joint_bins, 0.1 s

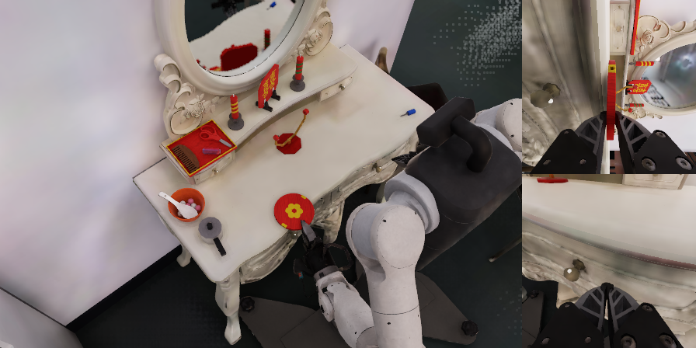R joints 29 41 -90 -109 32 -15 -2, 229 -280 73, 79 29 -54, 34 -94 0, 0. L joints -38 66 100 -101 -98 -1 -44, 234 155 143, 95 -33 0, 0 0 100, 9. Camera -124 614 1357, 41 -33 -85, -63 -77 0

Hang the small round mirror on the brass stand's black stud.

128 128 128 128 128 128 128 0 133 126 126 119 128 127 132 0
